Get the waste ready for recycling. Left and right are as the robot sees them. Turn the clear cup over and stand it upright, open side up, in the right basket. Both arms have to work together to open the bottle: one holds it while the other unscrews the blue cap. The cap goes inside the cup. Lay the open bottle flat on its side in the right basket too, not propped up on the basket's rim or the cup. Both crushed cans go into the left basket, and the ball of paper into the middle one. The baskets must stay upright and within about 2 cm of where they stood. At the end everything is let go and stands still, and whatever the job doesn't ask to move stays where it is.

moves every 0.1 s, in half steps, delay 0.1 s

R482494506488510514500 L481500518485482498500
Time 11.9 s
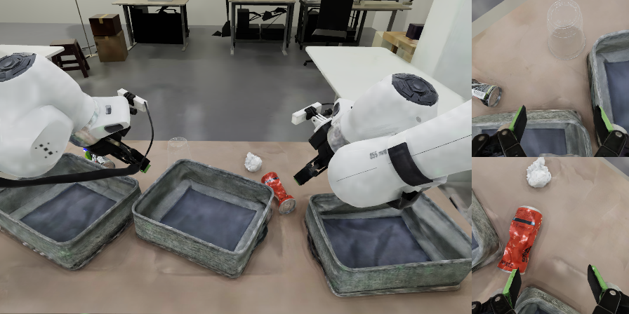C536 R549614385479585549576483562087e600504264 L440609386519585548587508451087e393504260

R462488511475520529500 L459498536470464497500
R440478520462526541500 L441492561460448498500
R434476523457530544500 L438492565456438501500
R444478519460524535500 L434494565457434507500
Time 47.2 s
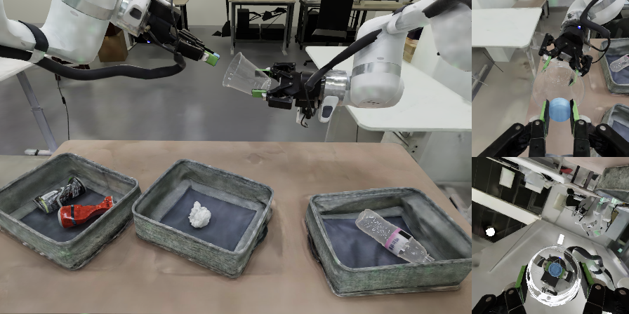C536 R513569424402502518484543411067e597515307 L490554421586550509511499401029e406512299

R498498504
R502498503
hold
hold
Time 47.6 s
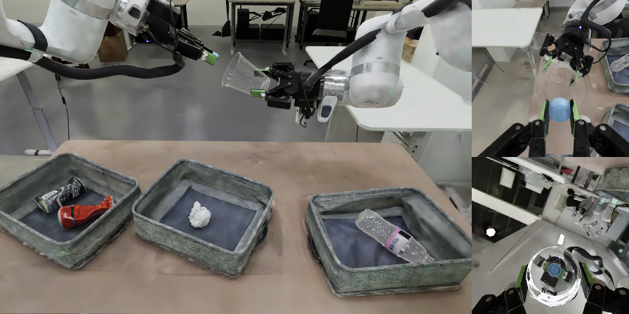C536 R512569424402502518484543411067e597515307 L489554422586550509511500401029e406512299

hold
L515514502
L530526503501500497490
L548538506
L551540507500500496490
L544532507
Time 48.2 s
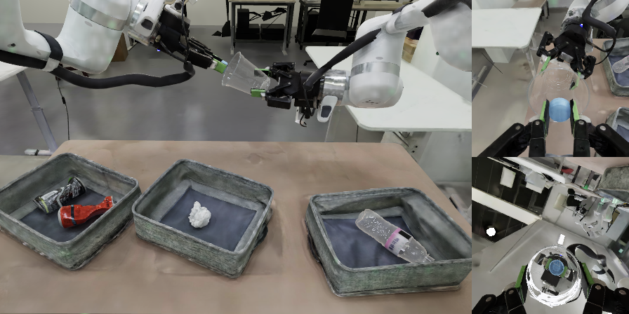C536 R512569425402502519484543411067e597515307 L496560422586550508510499401029e408513302

L535524507
L529516506
L530516503
L516510504
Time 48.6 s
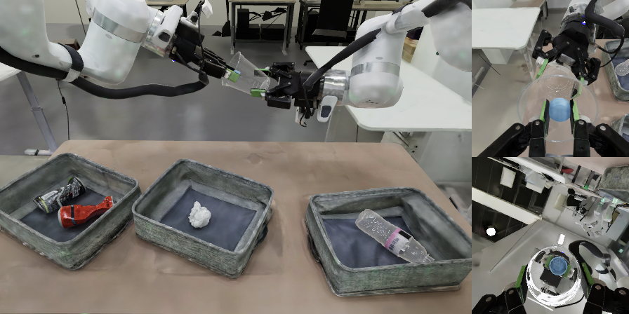C536 R512569425402501519484543411067e597515307 L503566423587549508510499400029e411515305

L505502504
L497494502502500499514
L497496499502500499510
L499500498499500498510
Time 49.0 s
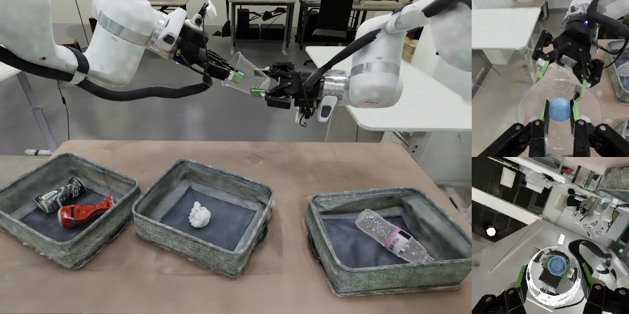C536 R512569425402502519484543411067e597515307 L505567423587549508510500400032e412516305

hold
hold
hold
hold
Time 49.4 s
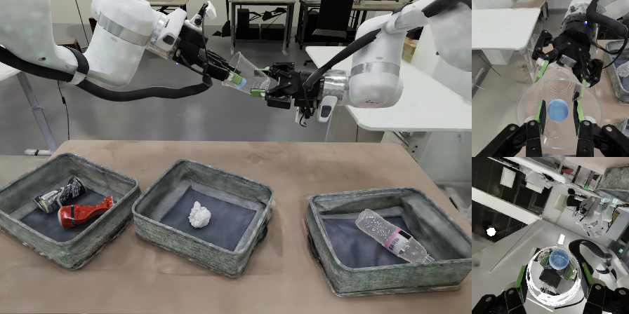C536 R512569425402501519484543411067e597515307 L505567423587549508510499400039e412516305

hold
hold
hold
hold
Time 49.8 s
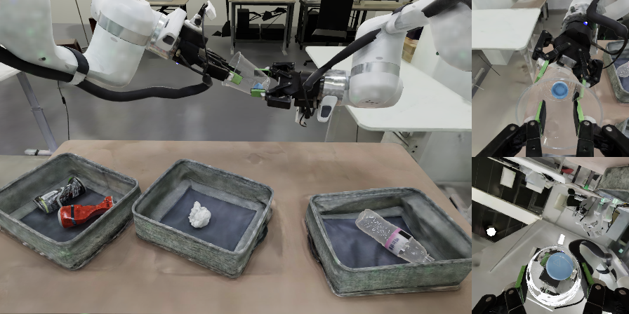C536 R512569425402501519484543411067e597515307 L505567423587548508510499400039e411516305

L482488497503498501500
L464476494
L449464477505490501495
L450462462508484502495
